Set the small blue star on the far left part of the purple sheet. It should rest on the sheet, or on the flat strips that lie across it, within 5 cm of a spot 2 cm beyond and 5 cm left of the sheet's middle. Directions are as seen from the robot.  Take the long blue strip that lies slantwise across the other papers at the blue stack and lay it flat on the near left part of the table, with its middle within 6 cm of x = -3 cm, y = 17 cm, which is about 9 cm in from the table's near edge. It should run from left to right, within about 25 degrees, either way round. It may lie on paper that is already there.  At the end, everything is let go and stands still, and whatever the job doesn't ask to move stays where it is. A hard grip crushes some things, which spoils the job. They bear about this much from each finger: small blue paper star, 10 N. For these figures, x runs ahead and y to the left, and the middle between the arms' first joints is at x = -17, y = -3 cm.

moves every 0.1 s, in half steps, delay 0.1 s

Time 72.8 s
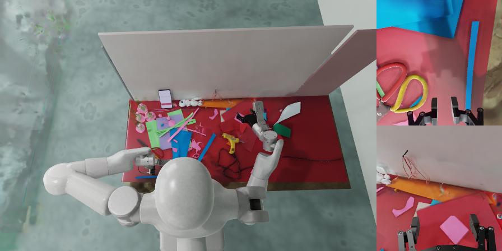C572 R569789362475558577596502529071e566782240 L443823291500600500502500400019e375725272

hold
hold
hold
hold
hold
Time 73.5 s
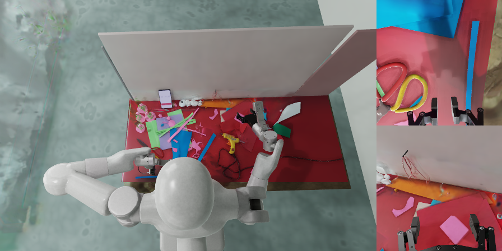C572 R569789362475558577596502529071e566782240 L443823291500600500502500400019e375725272

done
